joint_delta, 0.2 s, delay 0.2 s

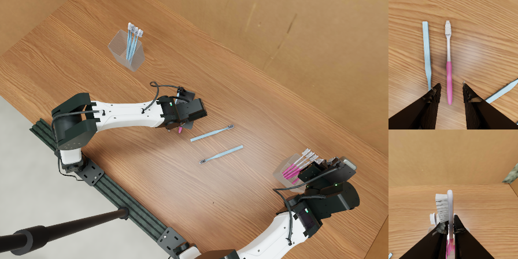R joints -24 101 73 -6 -19 -12, 484 -409 217, 85 -2 -52, -3 -100 -1, 5. L joints -33 115 79 -40 -17 -54, 377 56 61, 35 12 -93, 37 -93 2, 36. Camera 170 -147 946, 21 15 -97, 62 -79 1

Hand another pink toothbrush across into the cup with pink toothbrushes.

R492515433593489497495 L496521488511481484501
